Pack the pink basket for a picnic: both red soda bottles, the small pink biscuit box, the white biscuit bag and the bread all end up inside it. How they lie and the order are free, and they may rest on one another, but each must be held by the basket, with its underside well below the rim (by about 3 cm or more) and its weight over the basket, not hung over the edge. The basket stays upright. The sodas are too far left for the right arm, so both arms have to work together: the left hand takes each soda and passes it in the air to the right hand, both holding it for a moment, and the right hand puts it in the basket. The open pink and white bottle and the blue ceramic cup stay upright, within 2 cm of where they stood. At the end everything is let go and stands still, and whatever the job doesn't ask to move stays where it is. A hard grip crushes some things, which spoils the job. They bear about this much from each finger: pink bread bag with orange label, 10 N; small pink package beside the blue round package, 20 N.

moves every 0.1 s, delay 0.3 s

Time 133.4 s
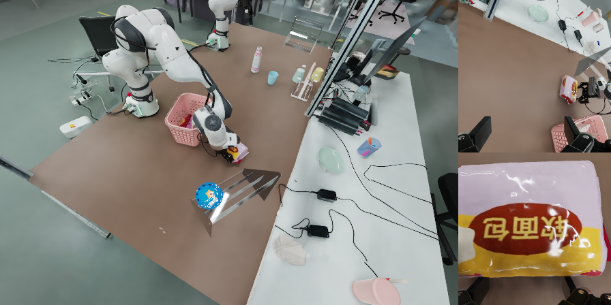C555 R505722396517597520574500432088e423583443 L532610557521573435465443426089e490554712

R522501516500488500500
R523500518500487500500
R523501519500486500500
R523501522500485500500
R523501523500484501500
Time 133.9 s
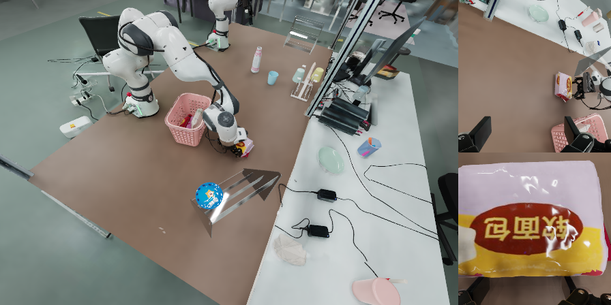C555 R515721404514596522585500447088e427586444 L532610557521573435465443426089e490554712

R521500525500484501500
R520500527500484500500
R517500529500484500500
R515501529500484500500
R513501530500487500500
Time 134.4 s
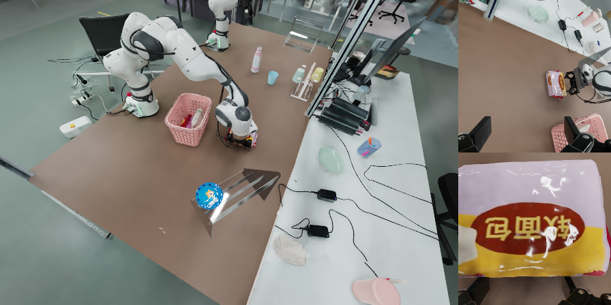C555 R526721417507596526596500474088e433591447 L532610557521573435465443426089e490554712

R511501531500490500500
R505501532499494500500
R502500533
R500500533
R501500534
